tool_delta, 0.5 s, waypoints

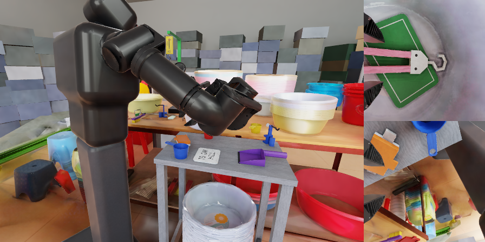R 12 231 815, -63 71 32, -48 -68 56, 44. L 138 286 1140, 44 89 13, 26 1 -96, 60. Camera 360, 0 28 96, 100 0 0

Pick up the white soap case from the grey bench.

R515464516538493442499 L500500500500500500501
